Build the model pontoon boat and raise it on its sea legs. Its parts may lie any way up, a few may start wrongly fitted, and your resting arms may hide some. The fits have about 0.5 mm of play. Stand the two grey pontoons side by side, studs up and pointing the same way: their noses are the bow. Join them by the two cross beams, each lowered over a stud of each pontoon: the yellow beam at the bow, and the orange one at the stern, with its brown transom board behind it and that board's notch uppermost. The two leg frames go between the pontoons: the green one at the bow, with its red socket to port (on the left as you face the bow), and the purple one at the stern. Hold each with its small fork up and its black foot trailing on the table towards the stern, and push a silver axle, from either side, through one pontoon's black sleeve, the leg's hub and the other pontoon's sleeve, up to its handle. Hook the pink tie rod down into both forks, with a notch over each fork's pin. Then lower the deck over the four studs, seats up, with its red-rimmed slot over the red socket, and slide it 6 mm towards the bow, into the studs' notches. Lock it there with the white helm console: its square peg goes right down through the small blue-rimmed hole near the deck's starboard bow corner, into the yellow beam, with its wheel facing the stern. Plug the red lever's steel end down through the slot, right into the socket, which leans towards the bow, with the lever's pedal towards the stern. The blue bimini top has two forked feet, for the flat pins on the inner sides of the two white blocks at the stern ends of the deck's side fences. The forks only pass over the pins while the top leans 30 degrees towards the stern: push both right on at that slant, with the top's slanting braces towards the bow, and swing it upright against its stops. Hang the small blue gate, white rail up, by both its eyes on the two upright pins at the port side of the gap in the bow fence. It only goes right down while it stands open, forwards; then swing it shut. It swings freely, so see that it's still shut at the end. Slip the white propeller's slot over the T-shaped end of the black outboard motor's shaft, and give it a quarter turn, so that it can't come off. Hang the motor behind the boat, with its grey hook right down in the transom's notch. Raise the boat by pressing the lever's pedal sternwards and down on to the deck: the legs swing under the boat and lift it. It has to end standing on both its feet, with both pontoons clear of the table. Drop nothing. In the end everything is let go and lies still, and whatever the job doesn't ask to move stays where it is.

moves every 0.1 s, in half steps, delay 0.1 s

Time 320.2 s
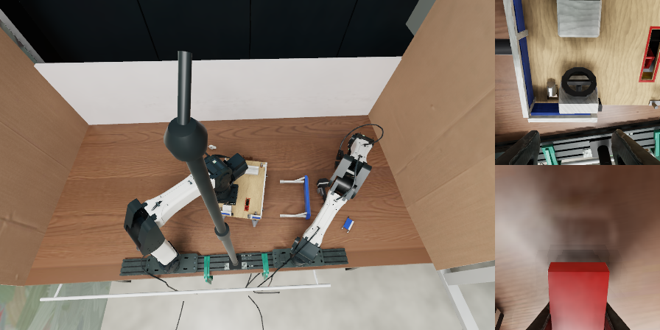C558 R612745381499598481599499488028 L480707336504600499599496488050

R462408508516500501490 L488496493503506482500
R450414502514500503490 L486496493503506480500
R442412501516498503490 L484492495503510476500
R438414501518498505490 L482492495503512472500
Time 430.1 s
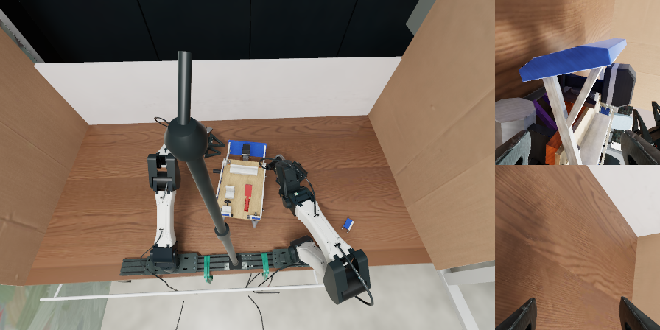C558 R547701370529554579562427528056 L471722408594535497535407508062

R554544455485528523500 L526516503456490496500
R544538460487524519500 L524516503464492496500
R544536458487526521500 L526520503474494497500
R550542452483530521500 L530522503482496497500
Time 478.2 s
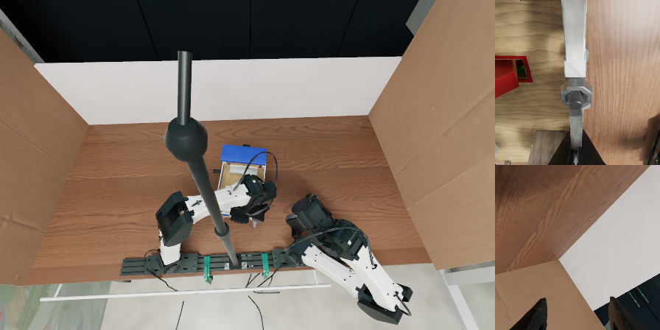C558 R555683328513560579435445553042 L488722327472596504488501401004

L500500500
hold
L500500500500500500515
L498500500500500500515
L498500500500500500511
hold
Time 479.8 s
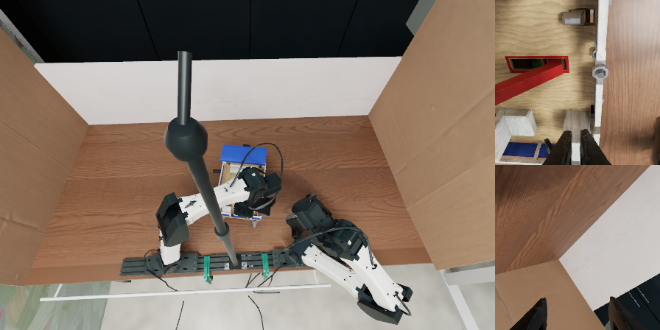C558 R555683328513560579435445553042 L495711331483598512483509402009

L505466528525512471500
L503472530527512473500
L497470530529510473500
L495468528531510473500
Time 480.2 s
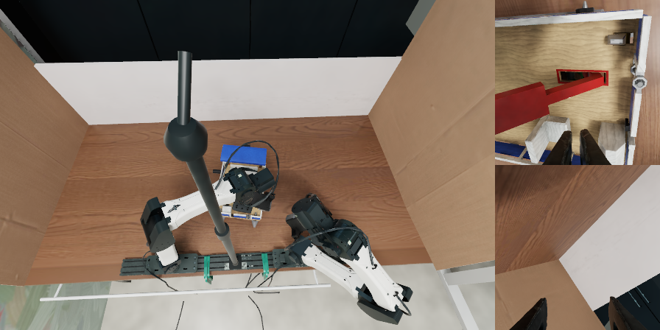C558 R555683328513560579435445553042 L498707337502596527481527405009

L491466526533508476500
L489466525533506476500
L487476515523502485500
L482488507512500497500
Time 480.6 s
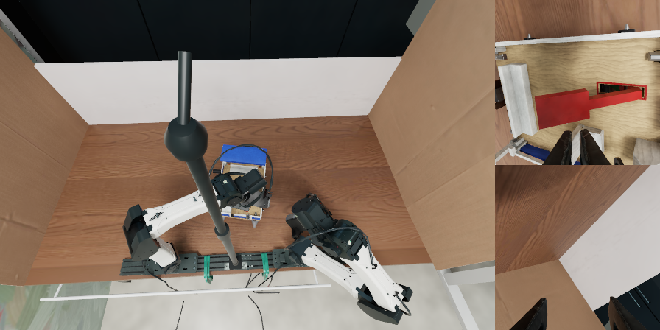C558 R555683328513560579435445553042 L500702342519588543483546413009

L486498501
L488500501
L490498500
L492498498
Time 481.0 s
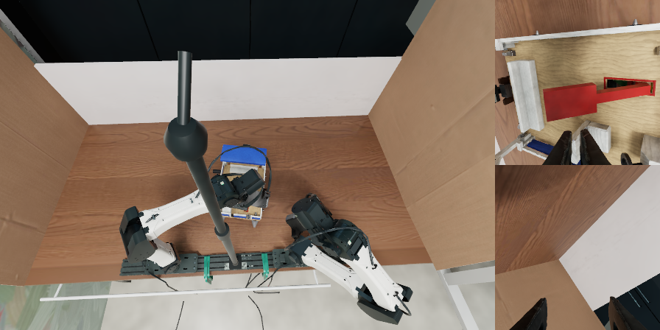C558 R555683328513560579435445553042 L499701343519587545483548414009

L492498498
L492498498
L492498498
L492498498
L494494498
L496494500
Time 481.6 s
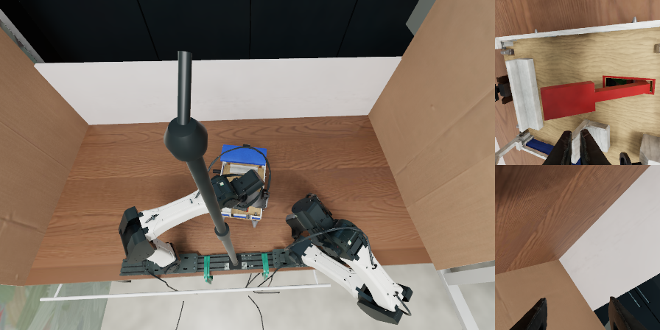C558 R555683328513560579435445553042 L499701342519587545483549414009

L498496500
hold
hold
L506522506496502500500
L514544511492502502500
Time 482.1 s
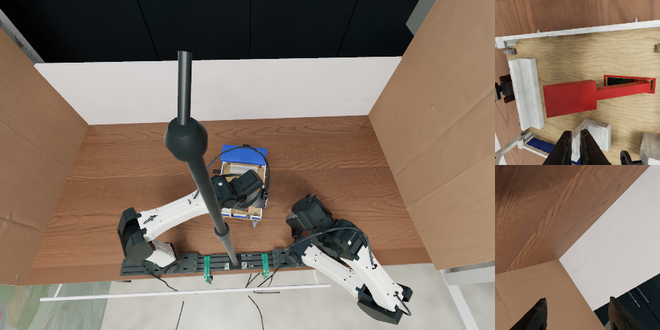C558 R555683328513560579435445553042 L499701343520586546483549415009

L513554515490502502500
L513562517490502504500
L511560519492504504500
L511554521492504504500
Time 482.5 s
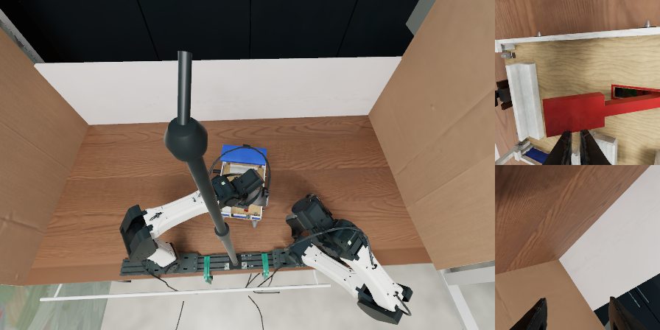C558 R555683328513560579435445553042 L500706346521586546484550415009

L517530531494504502500
L520510541496504498500
L522504545
L522506551
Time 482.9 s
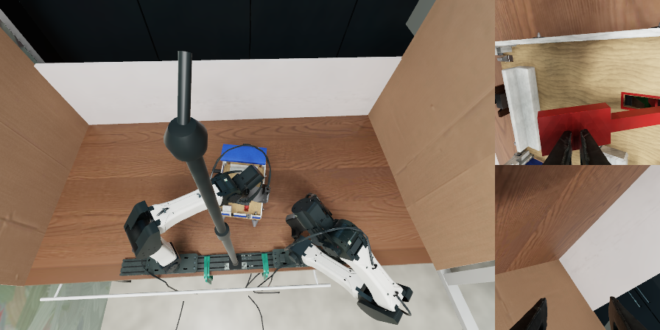C558 R555683328513560579435445553042 L501709351521586546484549415008

L520510551
L519512553
L517516553
L517518553
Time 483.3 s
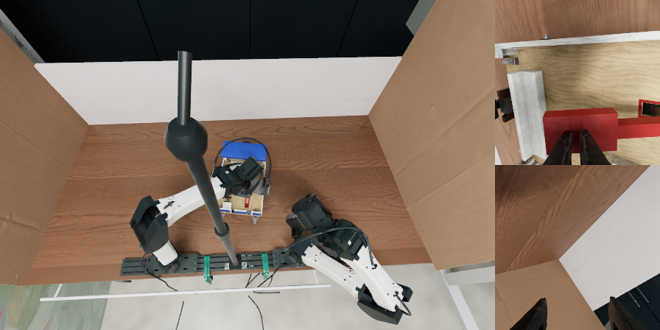C558 R555683328513560579435445553042 L502710359522586546484550415008

L518520551
L518522549
L518524549
L516526547
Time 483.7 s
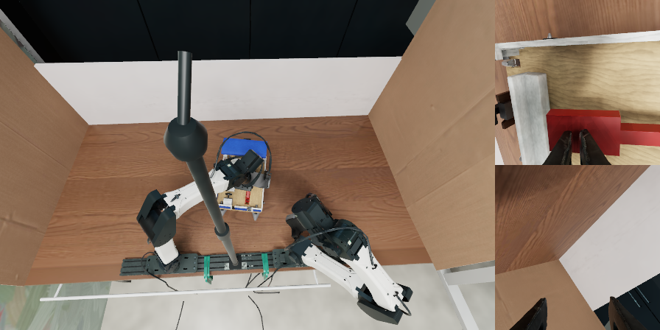C558 R555683328513560579435445553042 L503711366522586546484550415008

L516530547
L516530545
L516534543
L516536543
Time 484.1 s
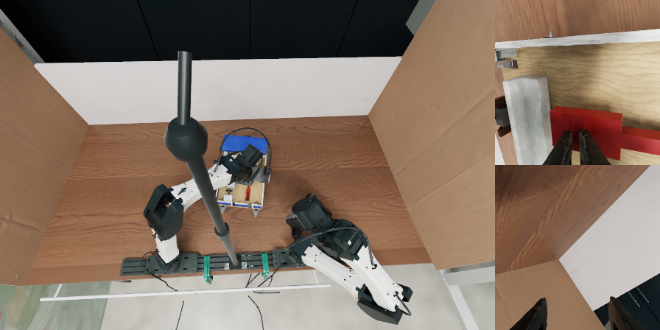C558 R555683328513560579435445553042 L504714373522586547485550415008

L509540526492504504500
L502546510488504507500
L500544496486504507500
L499542488484504505500
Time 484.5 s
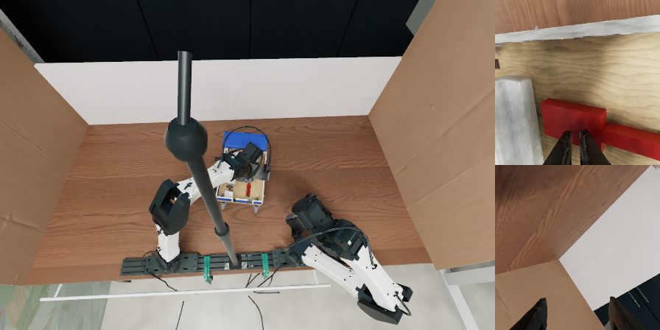C558 R555683328513560579435445553042 L503719377520587546483549414008

L499548484484504505500
L497552484482502507500
L495558480482502509500
L495556482482502507500
L493562478480502509500
L491566476477502511500
L489572473475502511500
L489570473477502511500
L489570473477502511500
L489570473477502511500
L489570473477502511500
L489570473477502511500
L489570473477502511500
L489570473477502511500
L489570473477502511500
L489570473475502511500
L495544476482502507500
L499518478488500503500
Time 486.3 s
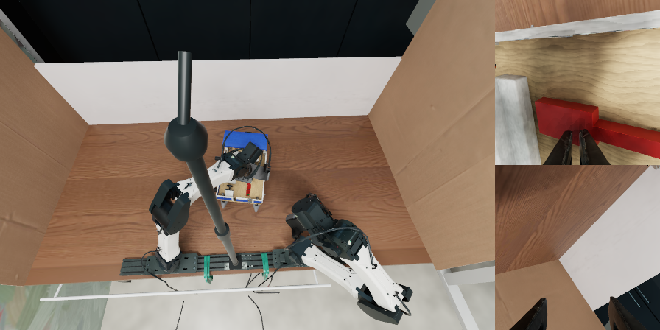C558 R555683328513560579435445553042 L503719377519587545483548414008

L505494480494500500500
L509468484500498496500
L503448478502498494500
L503426470504498494500
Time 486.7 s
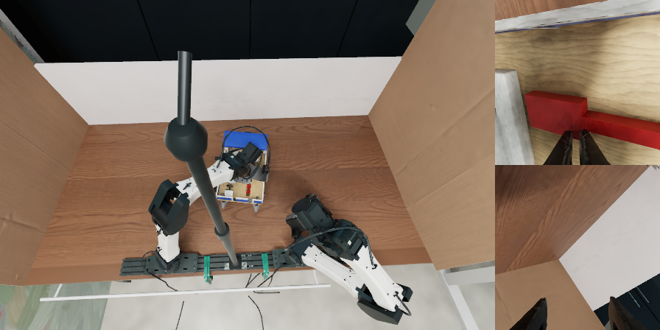C558 R555683328513560579435445553042 L501719375517589543482545413008

L502410464504500492500
L502402466506500490500
L490402463506500492540
L478404457504500494540
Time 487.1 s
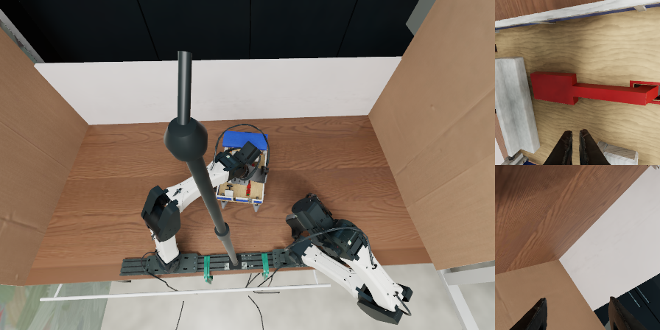C558 R555683328513560579435445553042 L499709369517589542481545413018

L476396449504500494531
L479386445506500492513
L496412464506498490507
L507444484506498490500
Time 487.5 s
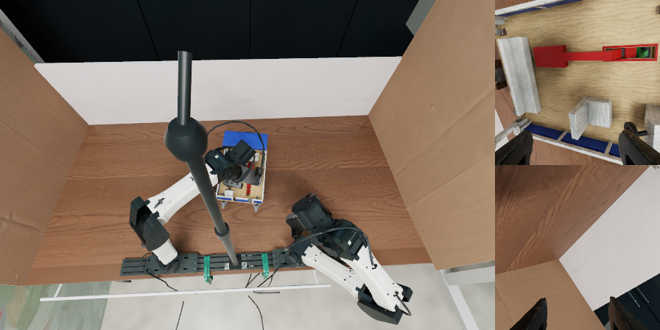C558 R555683328513560579435445553042 L493695360516589542480545413059

L510476496502498494500
L508490496
L510490496
L510490498
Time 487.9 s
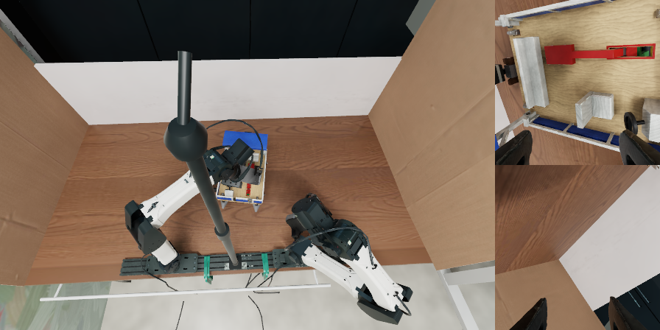C558 R555683328513560579435445553042 L493691359517588544481547414060

L510490498
L510490496
L510490496
L510488498
L510490498
L510490498
L510488498
L510490498
L510488498
L510488498
L510488498
L510490498
L510488498
L510492498
L510494498
L508494498
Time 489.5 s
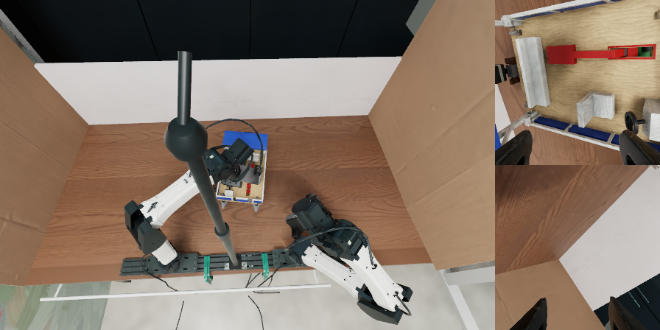C558 R555683328513560579435445553042 L493691359518588544482547414060

L508494498
L508494498
L508496498
L508494498
L508498498
L508498498
L508498498
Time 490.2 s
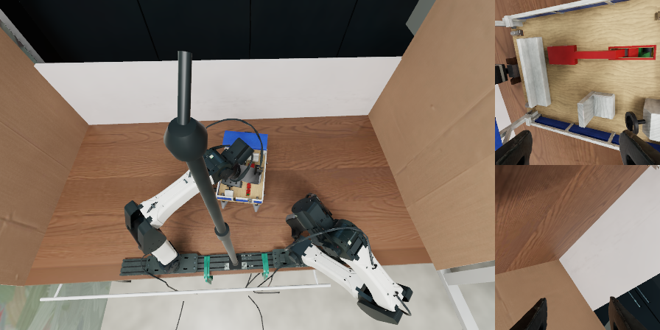C558 R555683328513560579435445553042 L493690359518588544482547414060

L508498498
L508498498
L506500498
L506500498
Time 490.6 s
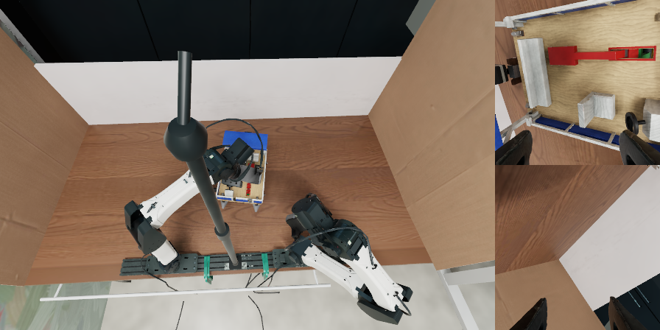C558 R555683328513560579435445553042 L493690359518588544482547414060

L506500498
L506500498
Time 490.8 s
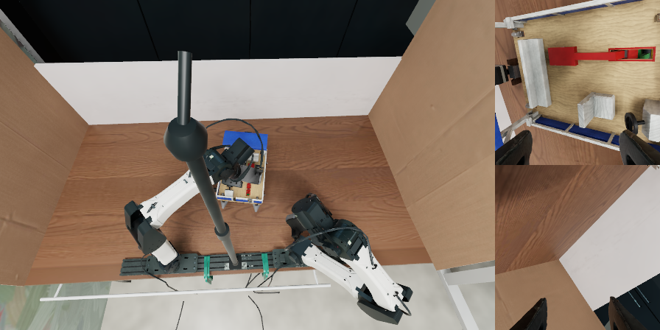C558 R555683328513560579435445553042 L493690359518588544482547414060

done
